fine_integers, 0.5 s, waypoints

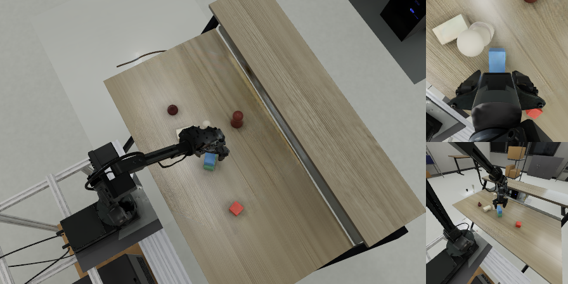R 285 8 84, 0 1 -100, 78 -63 -1, 49. Camera 150 -235 1105, 15 25 -96, 87 -49 1
28528,776,8380,-28287,-13529,-1,4944

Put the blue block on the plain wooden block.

28353,547,5056,-28362,-13406,-12,5040
